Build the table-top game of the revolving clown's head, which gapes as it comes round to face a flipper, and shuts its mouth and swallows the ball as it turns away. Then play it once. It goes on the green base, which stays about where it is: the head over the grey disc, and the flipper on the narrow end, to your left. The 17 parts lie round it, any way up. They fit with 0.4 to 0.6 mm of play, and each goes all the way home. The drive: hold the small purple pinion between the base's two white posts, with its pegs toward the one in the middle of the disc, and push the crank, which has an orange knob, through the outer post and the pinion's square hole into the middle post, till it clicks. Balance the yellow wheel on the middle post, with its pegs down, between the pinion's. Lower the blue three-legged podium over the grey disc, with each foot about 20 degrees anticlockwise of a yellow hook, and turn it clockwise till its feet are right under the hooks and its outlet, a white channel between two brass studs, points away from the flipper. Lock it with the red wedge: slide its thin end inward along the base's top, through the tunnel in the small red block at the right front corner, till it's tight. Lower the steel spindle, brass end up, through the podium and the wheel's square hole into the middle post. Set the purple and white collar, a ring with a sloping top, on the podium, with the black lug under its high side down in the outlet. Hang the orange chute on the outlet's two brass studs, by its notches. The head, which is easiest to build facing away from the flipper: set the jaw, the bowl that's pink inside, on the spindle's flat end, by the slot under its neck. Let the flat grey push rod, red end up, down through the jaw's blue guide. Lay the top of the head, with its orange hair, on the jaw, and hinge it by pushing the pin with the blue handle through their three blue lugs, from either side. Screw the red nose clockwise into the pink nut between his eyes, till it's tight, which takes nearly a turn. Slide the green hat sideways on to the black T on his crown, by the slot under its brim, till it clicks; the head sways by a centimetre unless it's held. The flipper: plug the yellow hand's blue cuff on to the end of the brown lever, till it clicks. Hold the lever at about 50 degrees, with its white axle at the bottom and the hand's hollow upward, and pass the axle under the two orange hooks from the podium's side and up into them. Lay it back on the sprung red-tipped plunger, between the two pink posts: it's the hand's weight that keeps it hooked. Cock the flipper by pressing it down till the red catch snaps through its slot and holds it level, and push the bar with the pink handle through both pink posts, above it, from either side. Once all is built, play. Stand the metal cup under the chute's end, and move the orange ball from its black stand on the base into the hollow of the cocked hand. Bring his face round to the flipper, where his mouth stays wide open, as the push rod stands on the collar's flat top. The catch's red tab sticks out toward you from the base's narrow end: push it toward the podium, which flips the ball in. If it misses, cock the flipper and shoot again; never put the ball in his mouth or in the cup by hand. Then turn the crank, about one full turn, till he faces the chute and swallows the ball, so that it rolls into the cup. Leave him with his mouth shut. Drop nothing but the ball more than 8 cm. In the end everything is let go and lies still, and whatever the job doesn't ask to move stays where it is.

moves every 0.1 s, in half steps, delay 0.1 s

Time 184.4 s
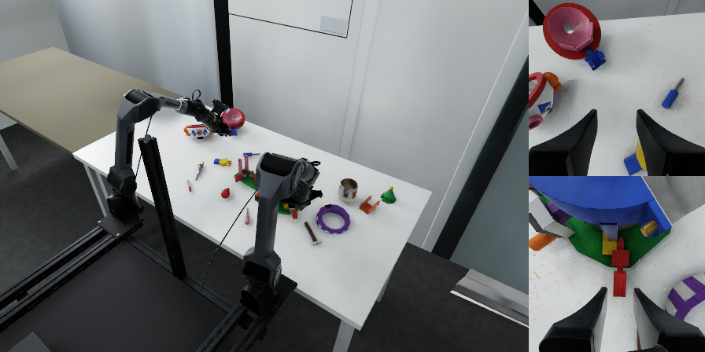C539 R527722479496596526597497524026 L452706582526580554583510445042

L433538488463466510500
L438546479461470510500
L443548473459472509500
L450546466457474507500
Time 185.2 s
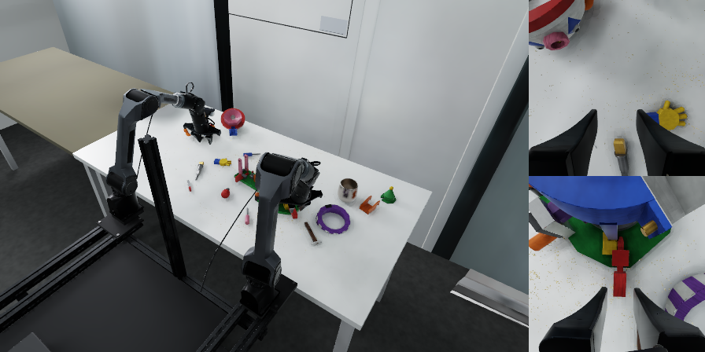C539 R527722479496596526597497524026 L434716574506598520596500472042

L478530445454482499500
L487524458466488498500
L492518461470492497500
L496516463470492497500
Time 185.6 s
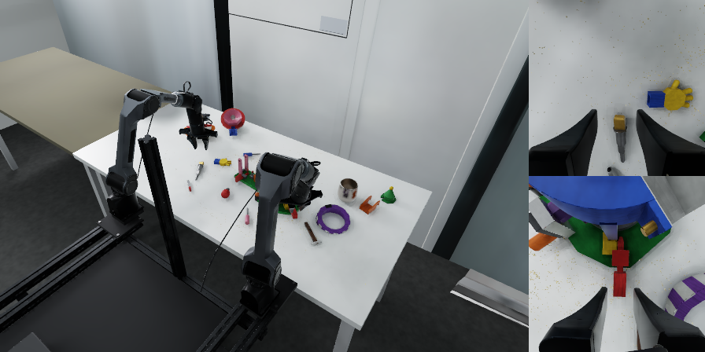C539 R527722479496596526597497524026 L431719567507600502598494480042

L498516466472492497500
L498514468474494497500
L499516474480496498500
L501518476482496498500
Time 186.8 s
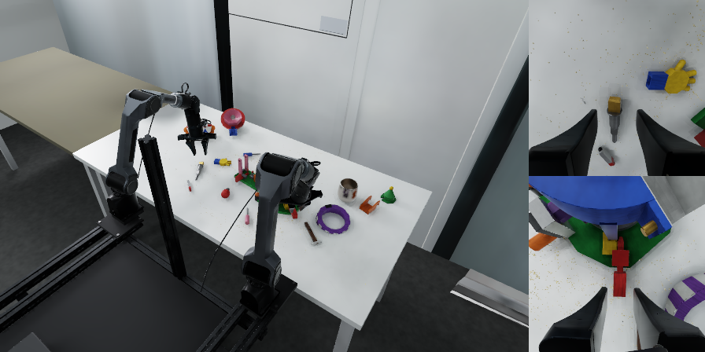C539 R527722479496596526597497524026 L430721560510598484598487487042

L499508492
L499506492
L499504494
L500502496
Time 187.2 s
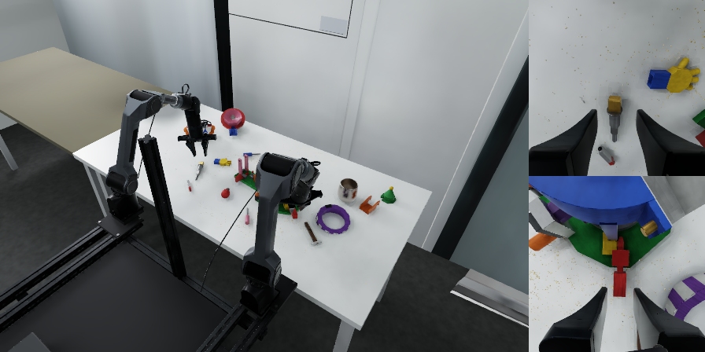C539 R527722479496596526597497524026 L430722559510598482598487488042

L498502496
hold
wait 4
L500516498500500498500
L501530494
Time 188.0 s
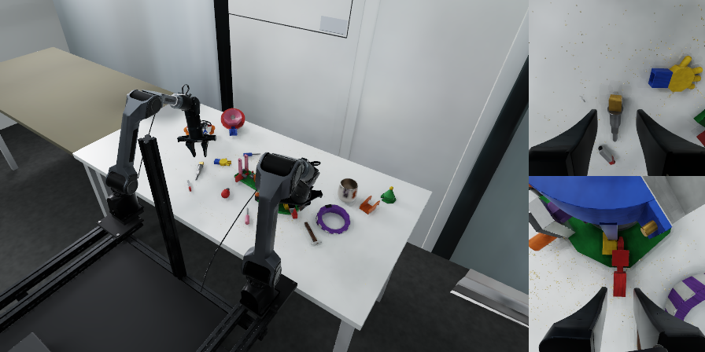C539 R527722479496596526597497524026 L430723558510598481598488488042

L502534496500500496500
L506534501
L508528503
L508524503
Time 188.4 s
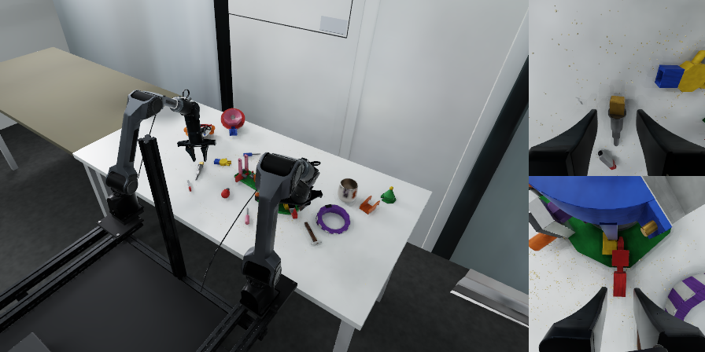C539 R527722479496596526597497524026 L430728556511597479598486488042

L506522503
L505514505
L505514505
L508516503
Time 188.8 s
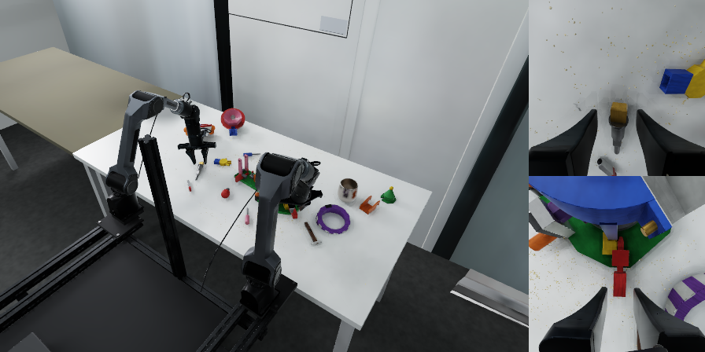C539 R527722479496596526597497524026 L430731557511597480598486489042

L508518501
L508516503
L506510503504502498466
L505504505504502498466
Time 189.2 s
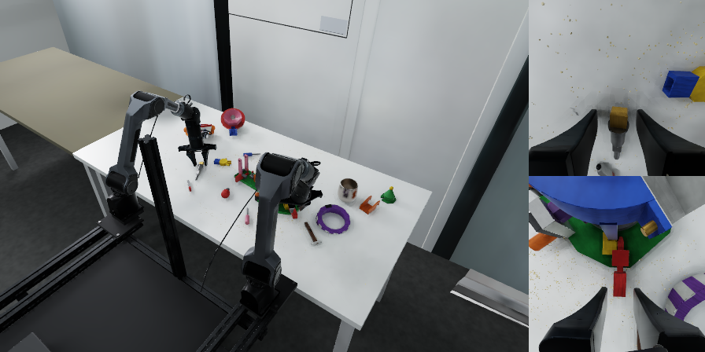C539 R527722479496596526597497524026 L430733556511597479598486488027

L505502505502500498481
L505502505502500498490
L505502505502500498490
L504500504502500498490
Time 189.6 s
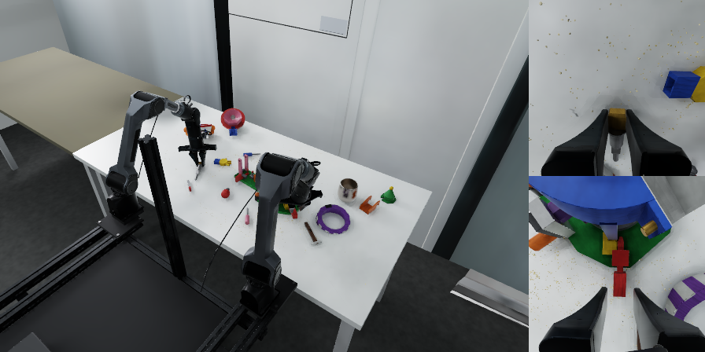C539 R527722479496596526597497524026 L430733556511597480598486488018

L504500504
L504500504
L504500504
L502500502
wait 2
R502472496 L504476504504502500490
R503446494502502500500 L507450507
R501414492512512503500 L520428516518506500490
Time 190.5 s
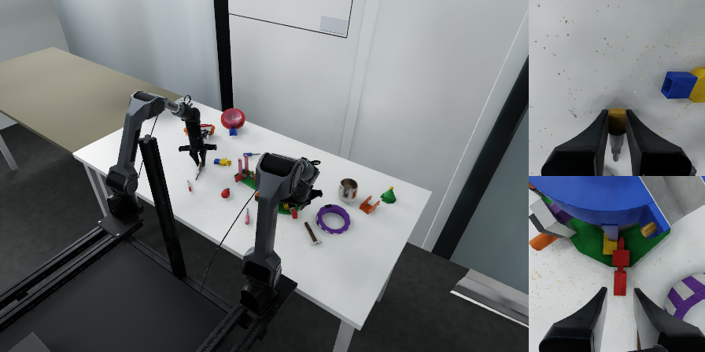C539 R527718479496596527597497525026 L431732557512597481598485487018

R503398488519522506500 L529408528530512499490
R501398488527530511500 L539410531538516500490
R497404492530534516500 L544420535542516499490
R493416493530536518500 L548426536545516495490
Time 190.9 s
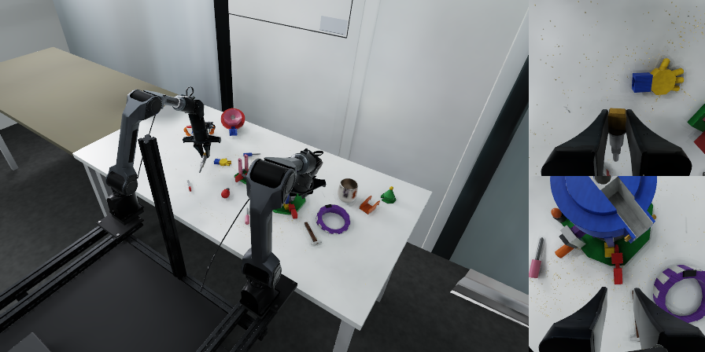C539 R528700477497592540599498512026 L438721560512599497596487477018

R491424491530534518500 L554428537545516493490
R493430491530534518500 L559424533545516491490
R495434489532532518500 L561422529544518489490
R497446492526528515500 L565420526544518487490
